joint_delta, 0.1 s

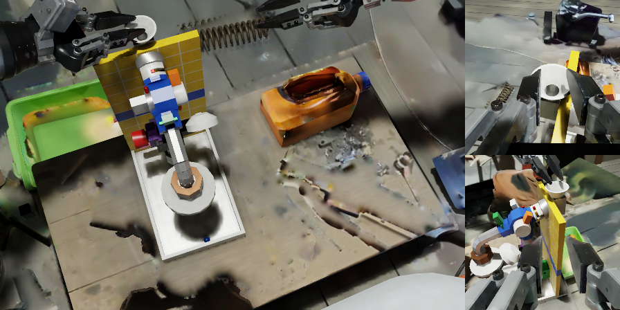R joints 47 12 -81 98 73 -11 -53, 494 -183 387, 30 86 -42, 94 -33 0, 24. L joints -37 -42 77 -87 -80 10 41, 563 -18 367, 17 -89 -42, -98 -19 0, 24. Camera 100 30 984, 35 -15 -92, -39 -92 0

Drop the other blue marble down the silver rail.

L478537499486503512525499
